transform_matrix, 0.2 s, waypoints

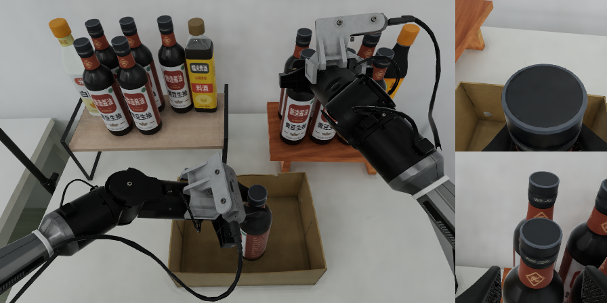R 448 -140 375, 92 1 -40, 4 -100 6, 50. L 235 -29 251, 19 -86 -47, -98 -21 0, 28. Camera -1 -3 708, 61 4 -79, 2 -100 -4
right matrix: 0.398 0.041 0.916 0.448 0.075 -0.997 0.012 -0.140 0.914 0.064 -0.400 0.375; gripper: 0.050
left matrix: 0.100 -0.977 0.189 0.235 -0.458 -0.214 -0.863 -0.029 0.883 0.000 -0.468 0.251; gripper: 0.028

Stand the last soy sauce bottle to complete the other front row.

right matrix: 0.402 0.033 0.915 0.448 0.069 -0.998 0.005 -0.140 0.913 0.061 -0.403 0.375; gripper: 0.051
left matrix: 0.143 -0.847 0.512 0.298 -0.344 -0.528 -0.776 0.019 0.928 -0.065 -0.367 0.345; gripper: 0.013
